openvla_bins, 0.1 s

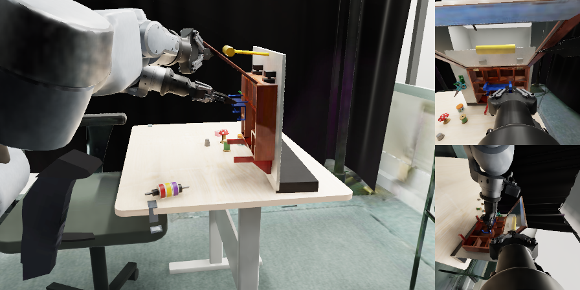R -16 -213 900, 46 -13 88, 6 -98 -18, 0. L 40 -115 1001, 95 27 16, 8 30 -95, 10. Camera 406, 0 -95 -30

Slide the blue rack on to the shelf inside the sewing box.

128 128 128 128 128 128 0 129 128 128 128 128 128 0
